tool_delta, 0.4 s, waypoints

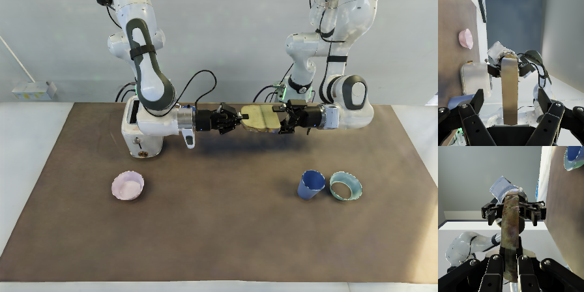R 91 614 545, 100 0 8, 0 100 0, 13. L 176 616 551, -100 -5 -8, 5 -100 2, 82. Camera 891, 1 82 58, 100 -1 0

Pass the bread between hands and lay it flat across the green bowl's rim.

R496498499499501500499 L496502503500500498501
